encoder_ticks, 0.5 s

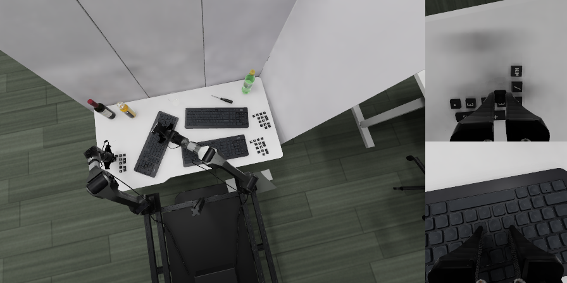R joints 49 150 -121 -5 32 5, 427 166 25, 42 45 -79, 74 -67 1, 30. L joints 29 112 -70 1 51 -53, 303 491 42, -3 2 -100, 99 -10 -3, 13. Camera 49 -102 1230, 20 -4 -98, -19 -98 0
2606,3752,666,1996,2413,2100,30,2378,3325,1255,2059,2632,1444,13

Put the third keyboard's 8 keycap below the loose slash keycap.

2609,3764,668,2006,2415,2092,31,2379,3349,1257,2054,2610,1434,8
